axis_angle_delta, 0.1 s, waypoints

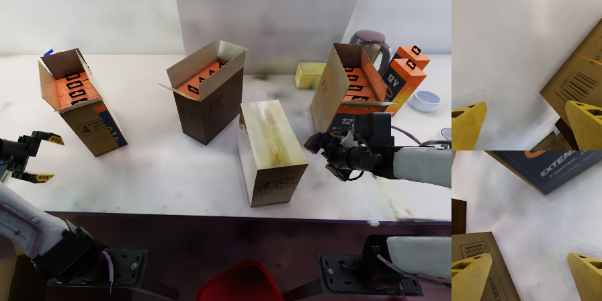R 302 -265 60, 61 25 -75, -38 -74 -55, 88. L 279 547 59, 42 -31 -85, 86 -17 48, 91. Camera -85 3 563, 63 3 -78, 3 -100 -1

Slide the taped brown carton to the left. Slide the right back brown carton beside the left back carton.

right position: 0.0 2.1 1.0; rotation: 0.92 0.34 -0.21 11.1; gripper: 8.9
left position: 2.1 0.1 1.1; rotation: -0.93 -0.11 0.36 10.5; gripper: 9.3
